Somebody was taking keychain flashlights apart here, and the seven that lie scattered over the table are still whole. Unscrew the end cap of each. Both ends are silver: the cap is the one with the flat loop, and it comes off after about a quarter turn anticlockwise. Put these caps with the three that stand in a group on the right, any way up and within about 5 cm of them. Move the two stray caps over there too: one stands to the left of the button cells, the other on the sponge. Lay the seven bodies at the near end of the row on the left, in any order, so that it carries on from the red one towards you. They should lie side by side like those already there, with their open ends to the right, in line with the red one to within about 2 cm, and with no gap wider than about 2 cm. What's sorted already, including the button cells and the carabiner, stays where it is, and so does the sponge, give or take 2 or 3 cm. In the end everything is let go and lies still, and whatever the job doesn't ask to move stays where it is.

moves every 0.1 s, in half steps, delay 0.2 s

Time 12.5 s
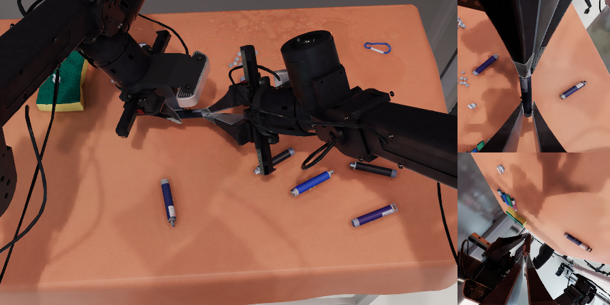C565 R491682349420555523523565428002 L481691355549585484470499405012

R504502498614428466498
R504500500606434470498 L500500498
R502500502596440471498
R504496500563460482498
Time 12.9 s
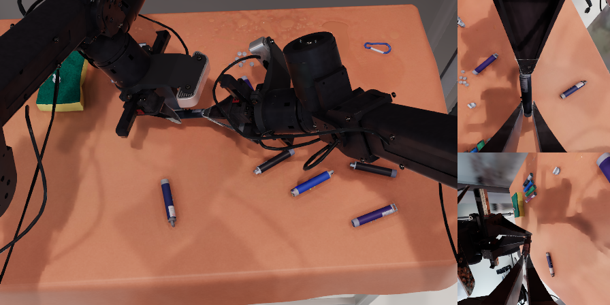C565 R492682349420555524556583499002 L481691355549586484470499405012

R508492498537478490498 L500500498
R520484495514490497498
R529478492506496498498 L496502500
R552492507497498484498 L479510513501494512490
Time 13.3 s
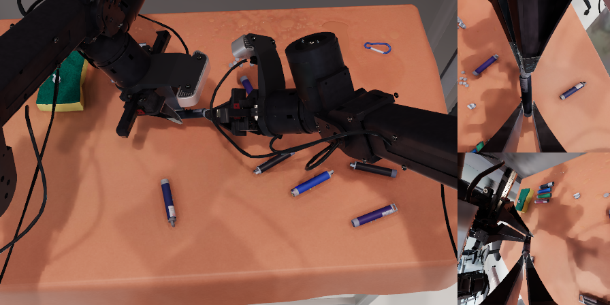C565 R493682349420555524560570539002 L482691354550585483470499405012

R571508526492500469498 L456520530505490526490
R605536554483504445498 L419534555507478548490
R636568570474510424498 L386552570506470564490
R637576560469504420498 L394542574508466563490
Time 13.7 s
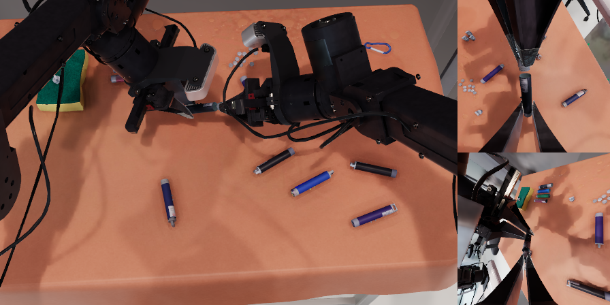C565 R501679353425563522566564540002 L482690356550585485473499404012

R633570552467500420498 L398538574512464563490
R627562549470500424498 L406534565513466557490
R626558545472502426498 L415528557511470549490
R600544532475502440498 L438518539508480535490
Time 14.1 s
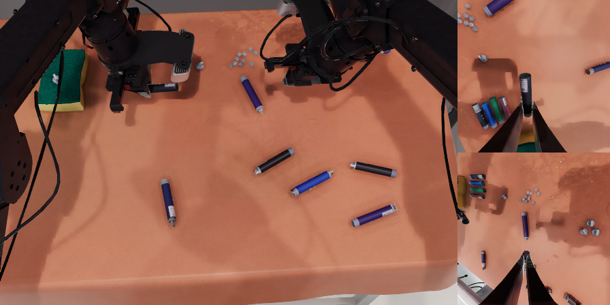C565 R525690368464593512590531529002 L466696369519598497493498400012

R579534519479502453498 L455512521507488524490
R548518503486500473498 L471506510503494514490
R528510496491500485498 L479504509503498510490
R514504493494500494498 L482504507502500508490
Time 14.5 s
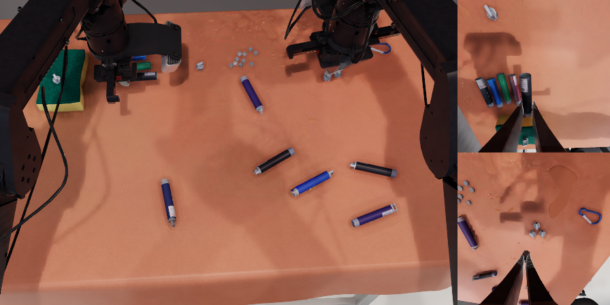C565 R541697376497600501596503526002 L457699375503600502504502400012

R508504494496500494498 L482504505502500508490
R506504492 L482504505502500508490
R506504492 L484504505502500508490
R506504492 L484504505502500508490
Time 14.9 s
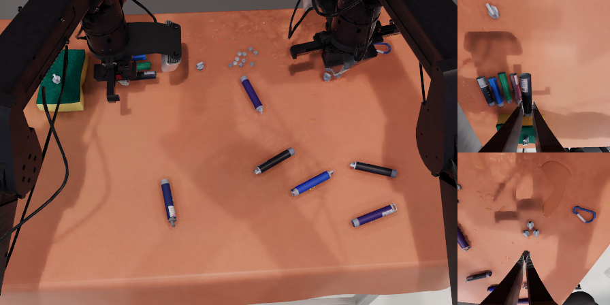C565 R543697377500600500597500526003 L457699375502600502504502400012

R504504492 L482504505502500508490
R504504492 L482506505502500508490
R504504492 L484506503502500508490
R506504492 L484506505502500508490
R506504492 L484504505504500508490
R504504494 L484502507504500508490
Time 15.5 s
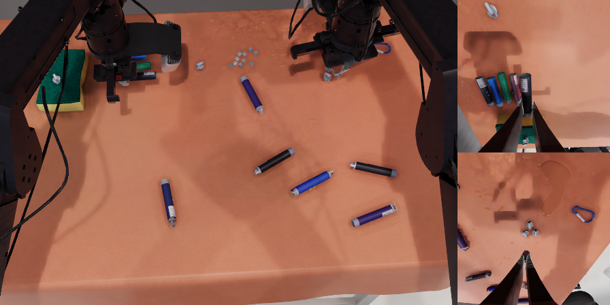C565 R543697377500600500597500526003 L457699375502600502504502400012

R502504494 L484502507504500508490
R504504494 L483498509504500508490
R504502494 L484498507504500508490
R504502494 L482500507504500508490
